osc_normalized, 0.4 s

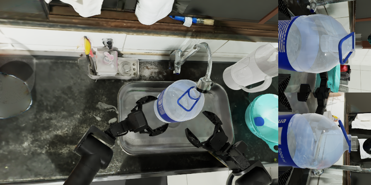R 389 -188 85, 77 62 -13, 63 -78 1, 105. L 423 -61 81, 34 -92 -22, -94 -34 -1, 105. Camera 297 203 865, 25 -20 -95, -5 -98 19

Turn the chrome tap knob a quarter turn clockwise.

[-0.035, -0.031, 0.021, 0.000, 0.000, 0.000, -1.00, -0.018, 0.043, 0.018, 0.000, 0.000, 0.000, -1.00]
